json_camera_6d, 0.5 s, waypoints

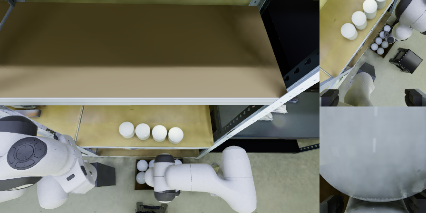R 107 582 1382, 48 33 81, -8 -91 42, 78. L -279 208 615, 1 39 92, 58 75 -33, 78. Camera 1092, 1 -41 -91
{"right": {"position": [0.107, 0.582, 1.382], "rotation": [-0.873, 0.261, 0.411, -0.076, -0.906, 0.416], "gripper": 0.078}, "left": {"position": [-0.279, 0.208, 0.615], "rotation": [0.817, -0.534, 0.218, 0.576, 0.749, -0.326], "gripper": 0.078}}

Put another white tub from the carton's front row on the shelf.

{"right": {"position": [0.116, 0.588, 1.383], "rotation": [-0.870, 0.261, 0.418, -0.077, -0.909, 0.409], "gripper": 0.078}, "left": {"position": [-0.279, 0.208, 0.615], "rotation": [0.817, -0.533, 0.219, 0.576, 0.750, -0.325], "gripper": 0.078}}
